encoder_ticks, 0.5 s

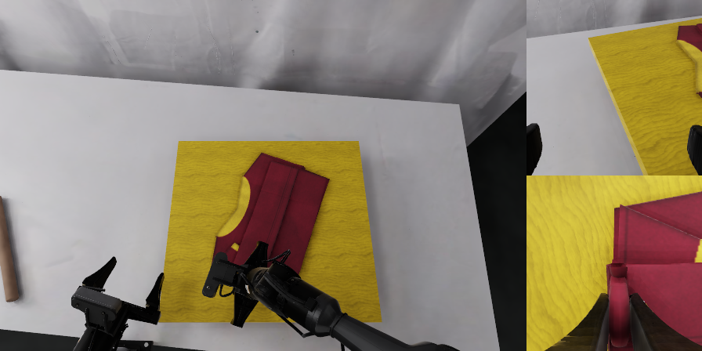R joints 58 99 -67 4 41 -19, 185 54 116, 14 33 -93, 97 -22 7, 12. L joints -8 2 0 -10 21 13, 176 263 166, 93 -16 -33, -19 -98 -7, 98. Camera 81 -5 899, 41 4 -91, 9 -100 0
2706,3176,1290,2092,2513,1826,12,1952,2073,2047,1938,2289,2194,98

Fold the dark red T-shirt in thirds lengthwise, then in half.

2617,3094,1278,2197,2527,2006,7,1952,2073,2047,1938,2289,2194,98
